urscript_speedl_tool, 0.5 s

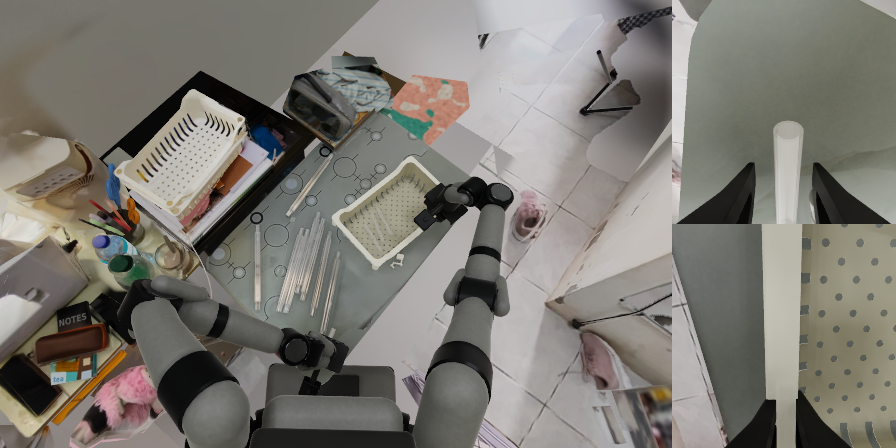R 285 1099 478, -17 98 -6, -65 -7 76, 9. L -7 1141 134, 5 98 20, -93 -3 38, 31. Camera 1154, 1 92 39, 100 -2 0

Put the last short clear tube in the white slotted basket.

speedl(in_tool([0.000, 0.000, 0.000, 0.00, 0.00, 0.00]), a=5) # right
rq_move(241) # right
speedl(in_tool([0.000, -0.001, 0.000, 0.01, 0.00, 0.00]), a=5) # left
rq_move(239) # left
